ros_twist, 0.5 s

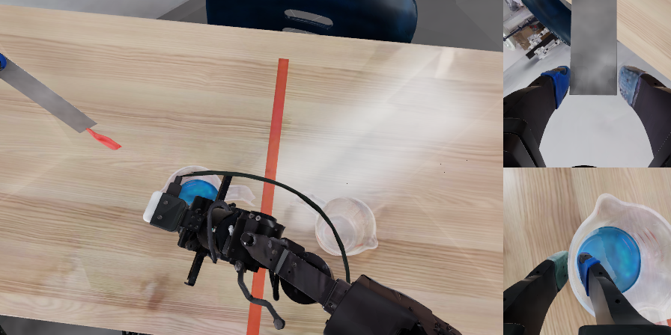R 259 134 83, 21 60 -77, 97 -19 11, 6. L 367 349 309, 53 -47 -70, -16 76 -63, 42. Camera 141 9 763, 30 4 -95, 13 -99 0

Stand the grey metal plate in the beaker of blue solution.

right_twist: {linear: {x: -0.003, y: -0.001, z: -0.021}, angular: {x: 0.00, y: 0.00, z: 0.00}}
right_gripper: {position: 0.000}
left_twist: {linear: {x: 0.000, y: -0.001, z: 0.001}, angular: {x: 0.00, y: 0.00, z: 0.00}}
left_gripper: {position: 0.028}
